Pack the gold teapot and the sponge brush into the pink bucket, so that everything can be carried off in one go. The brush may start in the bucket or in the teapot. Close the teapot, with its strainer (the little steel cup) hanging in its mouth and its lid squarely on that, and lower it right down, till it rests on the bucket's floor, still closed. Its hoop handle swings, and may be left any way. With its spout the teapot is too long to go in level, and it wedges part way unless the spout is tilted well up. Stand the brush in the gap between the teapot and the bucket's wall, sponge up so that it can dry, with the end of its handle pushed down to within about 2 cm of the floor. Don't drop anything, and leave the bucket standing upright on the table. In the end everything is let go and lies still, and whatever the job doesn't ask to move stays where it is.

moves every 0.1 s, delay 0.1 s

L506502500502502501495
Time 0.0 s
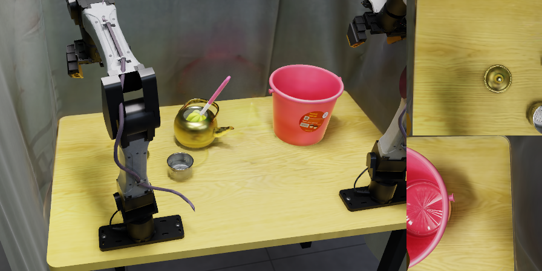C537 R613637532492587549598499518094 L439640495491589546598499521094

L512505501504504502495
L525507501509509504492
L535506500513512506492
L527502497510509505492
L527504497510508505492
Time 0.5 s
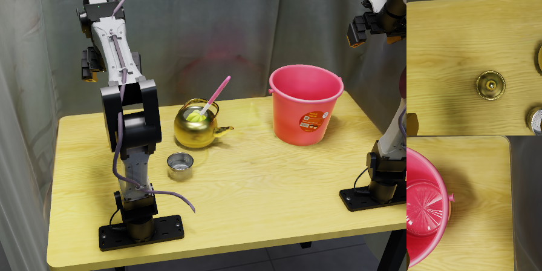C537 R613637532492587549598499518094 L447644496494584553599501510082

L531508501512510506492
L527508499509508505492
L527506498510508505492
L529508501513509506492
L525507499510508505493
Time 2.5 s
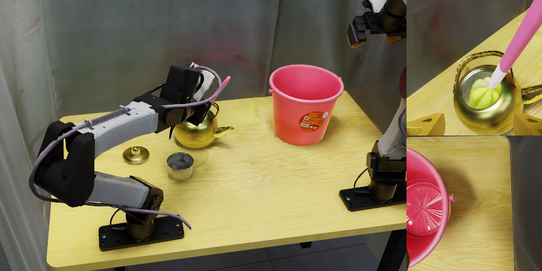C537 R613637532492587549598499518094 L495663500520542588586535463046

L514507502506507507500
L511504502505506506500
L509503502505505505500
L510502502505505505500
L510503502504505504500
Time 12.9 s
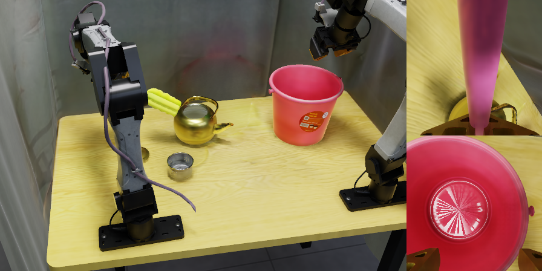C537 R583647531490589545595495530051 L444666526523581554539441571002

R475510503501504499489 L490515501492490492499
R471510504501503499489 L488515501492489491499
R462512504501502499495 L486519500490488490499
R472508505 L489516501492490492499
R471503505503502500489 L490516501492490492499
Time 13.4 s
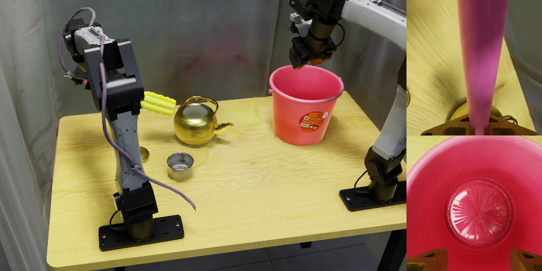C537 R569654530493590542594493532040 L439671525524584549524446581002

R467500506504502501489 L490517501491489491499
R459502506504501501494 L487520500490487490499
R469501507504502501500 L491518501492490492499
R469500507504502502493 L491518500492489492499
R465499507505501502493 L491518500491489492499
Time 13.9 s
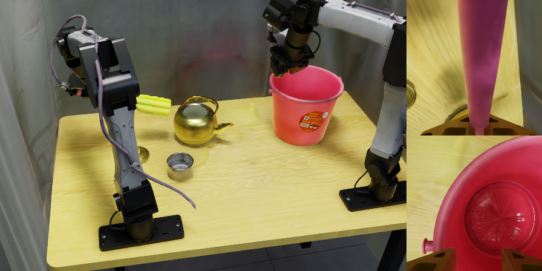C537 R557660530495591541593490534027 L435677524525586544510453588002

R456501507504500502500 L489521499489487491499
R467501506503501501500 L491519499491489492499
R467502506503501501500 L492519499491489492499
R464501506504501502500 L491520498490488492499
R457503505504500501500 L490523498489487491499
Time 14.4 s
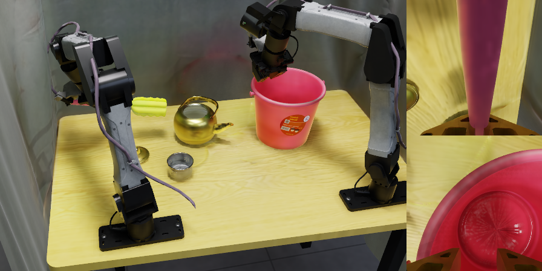C537 R543664531494591541592489537022 L431682523527588539496461592002

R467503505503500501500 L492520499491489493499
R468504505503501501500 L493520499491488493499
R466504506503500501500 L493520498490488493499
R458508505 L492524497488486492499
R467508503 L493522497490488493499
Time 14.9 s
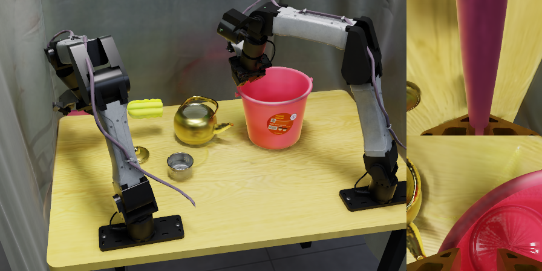C537 R529668532494591542591488539022 L428688522529590534481471594002

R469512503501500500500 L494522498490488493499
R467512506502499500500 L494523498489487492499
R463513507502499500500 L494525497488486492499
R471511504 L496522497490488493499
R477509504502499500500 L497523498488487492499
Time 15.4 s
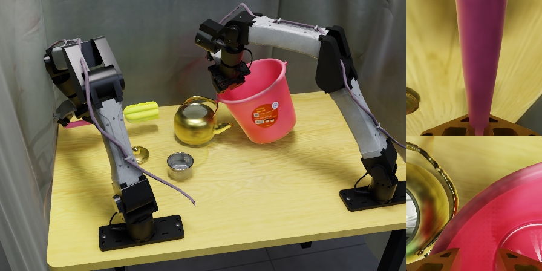C537 R516676533495591541589486542022 L426695521532590528466483593002

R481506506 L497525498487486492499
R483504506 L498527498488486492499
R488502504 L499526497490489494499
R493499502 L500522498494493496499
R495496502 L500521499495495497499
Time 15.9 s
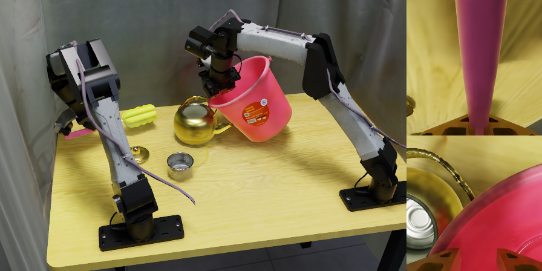C537 R510680534495591540589486543022 L425701521535591523454495589002

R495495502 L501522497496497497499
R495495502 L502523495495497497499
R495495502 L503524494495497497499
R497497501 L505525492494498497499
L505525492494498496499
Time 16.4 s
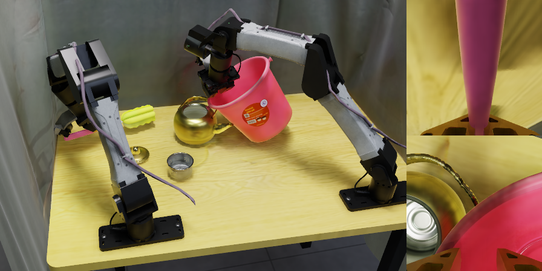C537 R509679534494591542589486543022 L424703522534591525453494588002

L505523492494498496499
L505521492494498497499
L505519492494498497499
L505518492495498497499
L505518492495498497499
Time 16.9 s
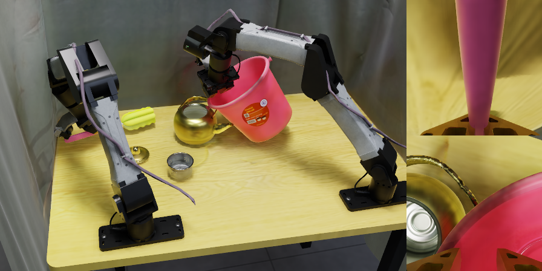C537 R509679535495590542589485543022 L424704522535591524453494588002

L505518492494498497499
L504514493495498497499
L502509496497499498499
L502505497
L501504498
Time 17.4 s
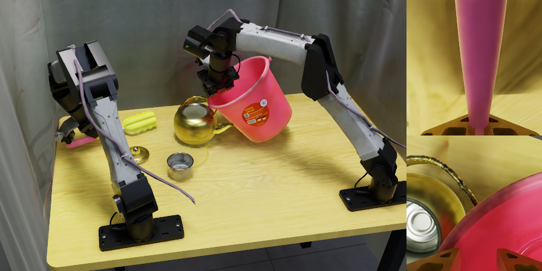C537 R509679535495590542589485543022 L425708521536591522451499587002

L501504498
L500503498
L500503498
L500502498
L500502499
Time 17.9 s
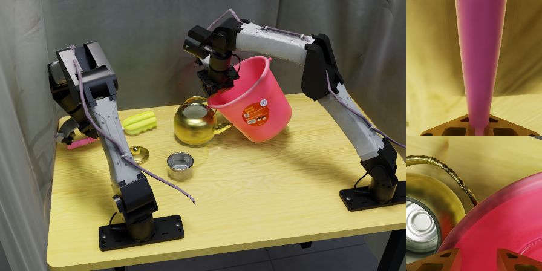C537 R509679535495590542589485543022 L425708521537590522451500587002

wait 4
R501500500
R503500500
R508500499
R514500498
R522495497
R525483498
R528477498
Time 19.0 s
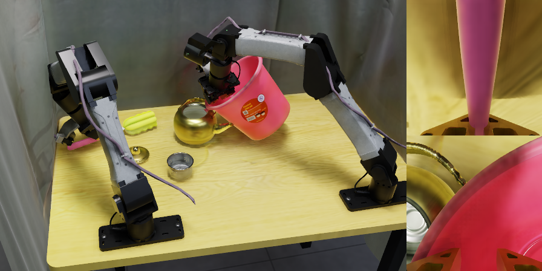C537 R511684534497591541589484543022 L425708521538590522451500587002

R531477499
R533479500
R532482499
R530483498
R529484498
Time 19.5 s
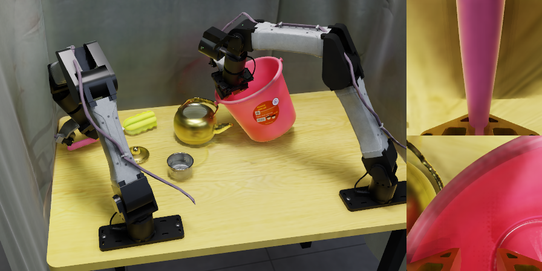C537 R520679533496590543589485542022 L425708521538590521451500587002

R528486498
R527487498
R525489498
R523491497
R522493497
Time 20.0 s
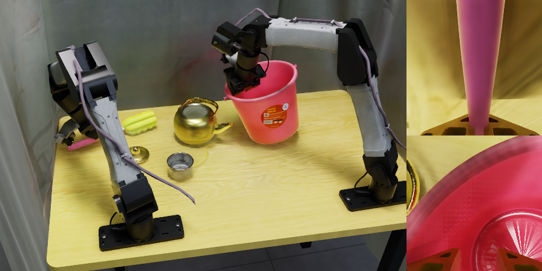C537 R528676533495590543590485542022 L425709521538590521451500587002

R521494497
R519494497
R517493497
R515493497
R514493497
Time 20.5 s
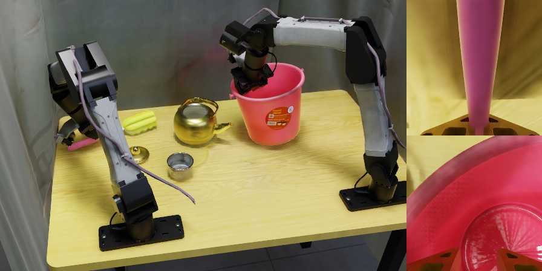C537 R533676533496590543589484542022 L425709520537590521451500587002

R513494497
R512494497
R515493497
R519493497
R518485497
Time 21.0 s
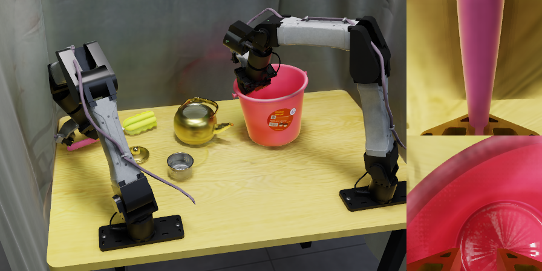C537 R536676533496590543589484542022 L425709520537590521451500587002

R515478497
R511470496
R506460499500498503500
R501457500501499504506
R498462500501499504506
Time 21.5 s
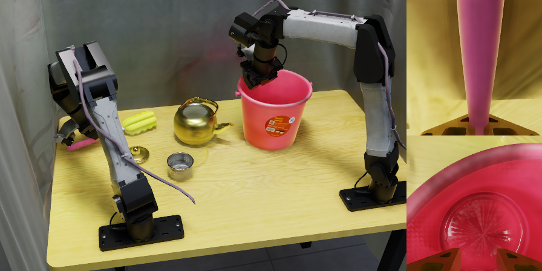C537 R539668532496591541589484543023 L425709520537590521451500587002

R496477499501499502524
R494490498499499501522
R495499497498500499510
R494500496
R493498495
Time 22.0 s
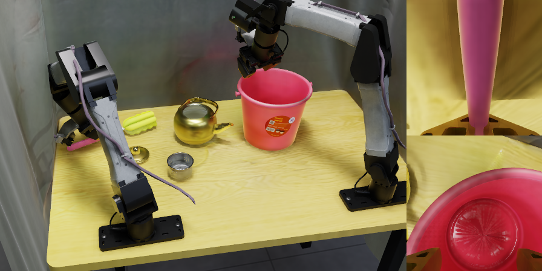C537 R537660532494590543589486543049 L425709520537590521451500587002

R495497496
R498498497
hold
hold
R502501499
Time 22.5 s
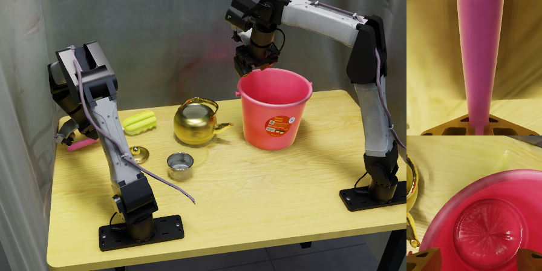C537 R535659531493590543589486543049 L425709520537590521451500587002

R502501499
hold
hold
hold
hold
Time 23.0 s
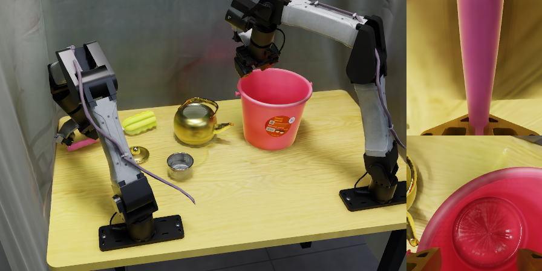C537 R535659531494590542589486543049 L425709520537590521451500587002

R514496504497498501500
R527492507494495501500
R537488509491493502500
R543483509491491504500
R542481505492489506500
R540483502492488506500
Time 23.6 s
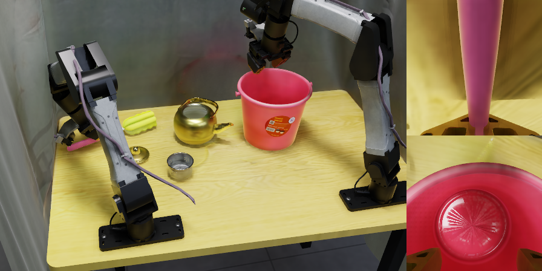C537 R546658536493594533589490545049 L425709520537590521451500587002

R538491500491487505500
R536497501490487505500
R533501499491487505500
R528501498493488505500
R522500495494489505500
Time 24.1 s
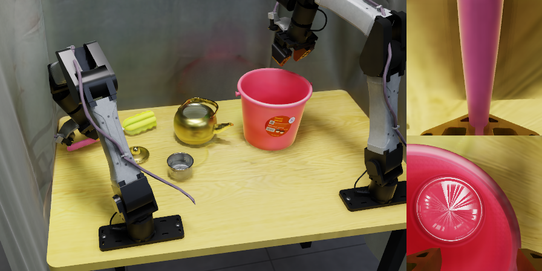C537 R562657541487597521586500552049 L425709520537590521451500587002

R513497493496491504500
R511497493497492504500
R511497494498493504500
R513498495498494503500
R513498494497495503500
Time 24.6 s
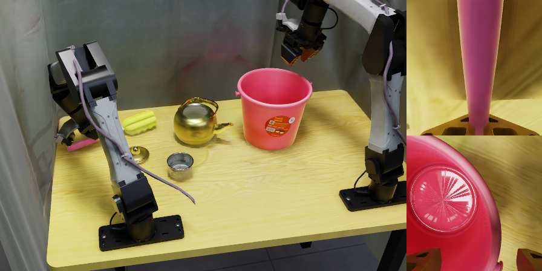C537 R567658543484598515582505557049 L425709520537590521451500587002

R511499494497495503500
R510499495498495503500
R510499496498496503500
R508499495498496503500
R505499494498497503500
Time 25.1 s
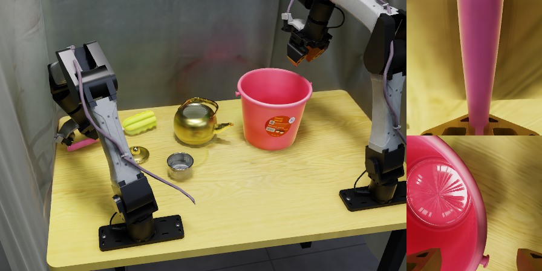C537 R571658543483598512580507559049 L425709520537590521451500587002

R503499494499497503500
R502499494499497502500
R502499494499498502500
R503499494499498502500
R502499494
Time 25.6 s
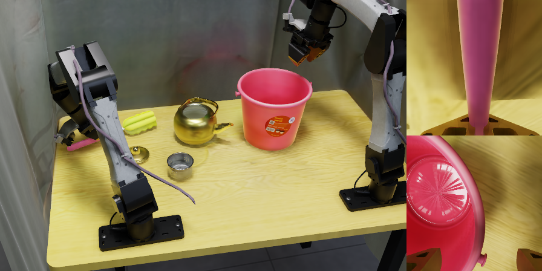C537 R572658543482598511579508560049 L425709520537590521451500587002

R502497496
R501495497
R501496498
hold
hold
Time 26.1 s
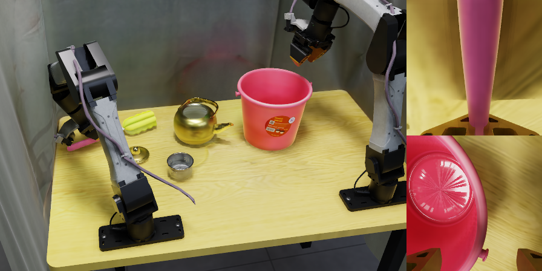C537 R572657542480597511578510561049 L425709520537590521451500587002

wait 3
R499508501
R498514502
R496523504
R494529505
R493527503
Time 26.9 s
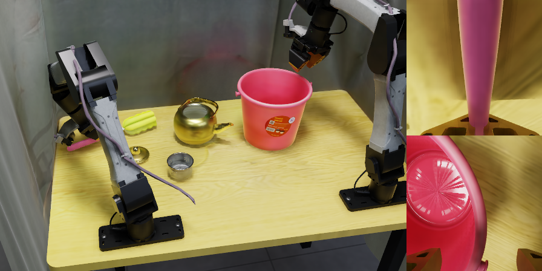C537 R572664542480598510578510561049 L425709520537590521451500587002

R493524502
R495515502
R495509502
R495503502
R495500502
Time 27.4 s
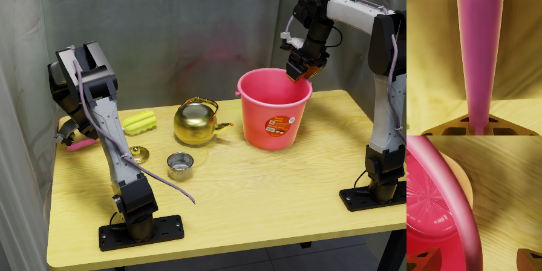C537 R571673543481598509578510561049 L425709520537590521451500587002

R496499501501501500460
R496499501501501500460
R496499501502501500472
R496499501502501500486
R496499501501501500486
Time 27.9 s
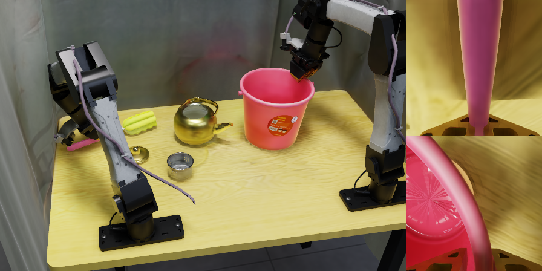C537 R571673543481598509579510561014 L425709520537590521451500587002

R497499502501500501486
R498497502
R499495502
R505494504
R512493506
R520493508
R528493509
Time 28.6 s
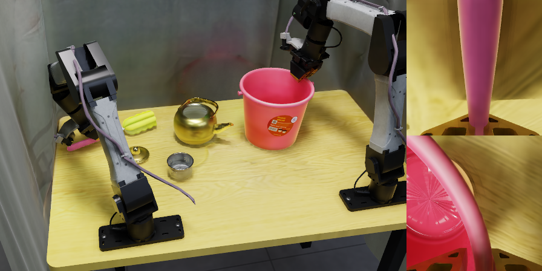C537 R572673543481598510579509560014 L425709520537590521451500587002

R533493509
R532493507501497501490
R523493504501496501490
R519493502501496502490
R517493502500496502490
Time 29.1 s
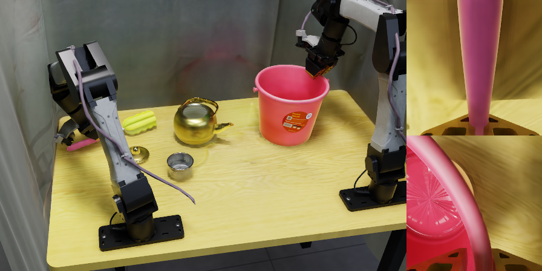C537 R584673547482598510580509559014 L425709520537590521451500587002

R517493502500497502490
R513493502501497502490
R511494502501497502490
R510494502501497502490
R509495502501497502490
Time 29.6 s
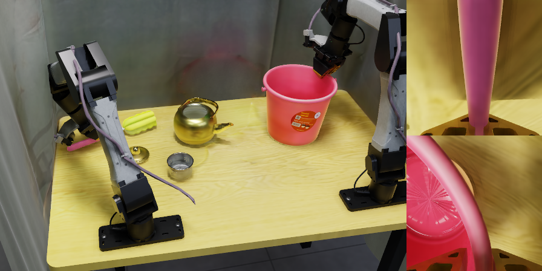C537 R589673548482598510580509559014 L425709520537590521451500587002

R509496502501498502490
R506496501500498502490
R506497500500498502490
R505499500500498502490
R504499500500498502490
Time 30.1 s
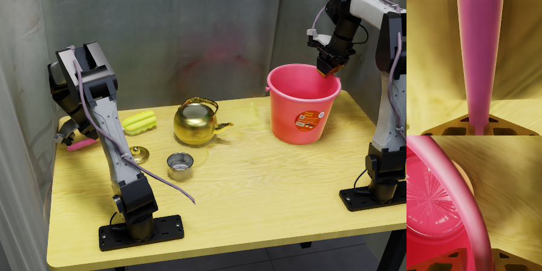C537 R592673549482598510580509560014 L425709520537590521451500587002

R503499500
R502499499
R502499499
R502499499
R502499499
R502499499
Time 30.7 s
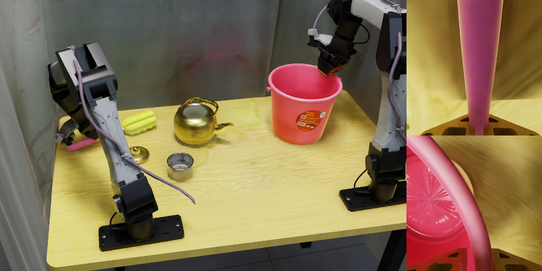C537 R593673549481598510579509560014 L425709520537591521451500587002

hold
hold
hold
hold
hold
